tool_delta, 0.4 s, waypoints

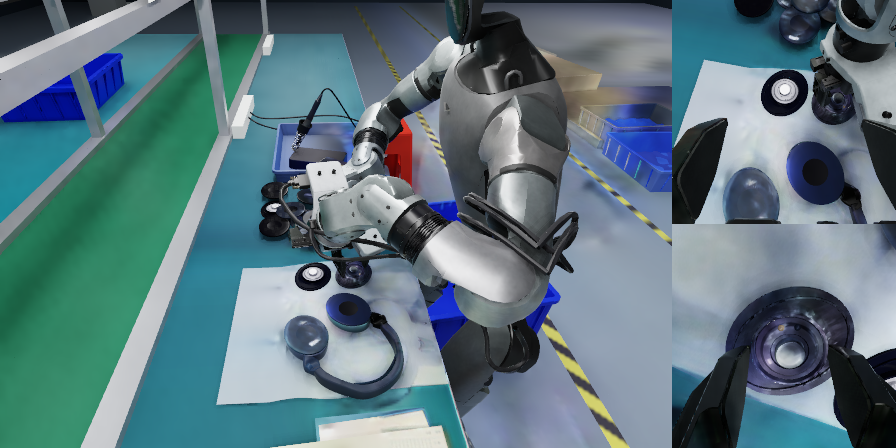R 37 535 600, 13 98 -12, -86 5 -51, 44. L -14 387 509, -16 70 70, 97 -1 23, 80. Camera 555, 1 58 81, 100 -1 0

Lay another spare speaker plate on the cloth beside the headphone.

R505502503498500498512 L500500500500500500501
